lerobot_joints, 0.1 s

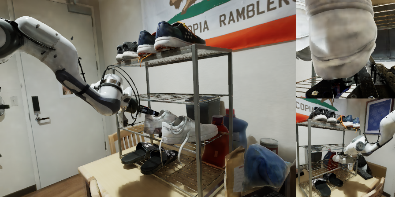R joints -20 3 17 -122 -117 159 125, 693 -48 343, 84 -35 -42, 40 92 1, 11. Camera 84 -655 524, 68 73 -12, 73 -68 -7
{"j1.pos": -20.3, "j2.pos": 3.3, "j3.pos": 17.3, "j4.pos": -122.0, "j5.pos": -116.6, "j6.pos": 159.3, "j7.pos": 124.7, "grip.pos": 13}

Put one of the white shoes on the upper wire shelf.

{"j1.pos": -20.1, "j2.pos": 0.5, "j3.pos": 17.5, "j4.pos": -124.2, "j5.pos": -114.6, "j6.pos": 159.9, "j7.pos": 122.8, "grip.pos": 0}
